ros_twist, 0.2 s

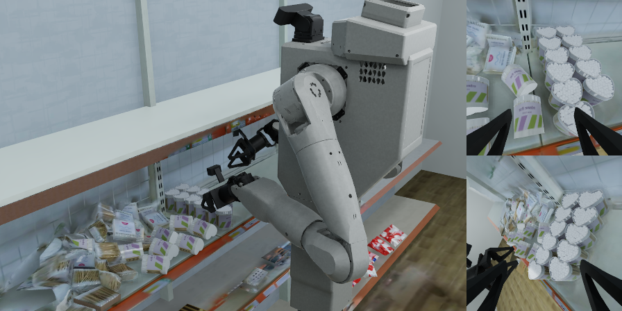R 432 -74 195, 41 80 -43, 43 -59 -68, 89. L 365 129 127, 80 -22 -56, -22 -97 8, 76. Camera -678 1473 913, 54 -77 -34, -81 -58 0

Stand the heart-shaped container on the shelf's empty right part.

right_twist: {linear: {x: 0.000, y: 0.000, z: 0.000}, angular: {x: 0.00, y: 0.00, z: 0.00}}
right_gripper: {position: 0.089}
left_twist: {linear: {x: -0.064, y: 0.074, z: -0.022}, angular: {x: 0.38, y: 0.50, z: 0.40}}
left_gripper: {position: 0.077}
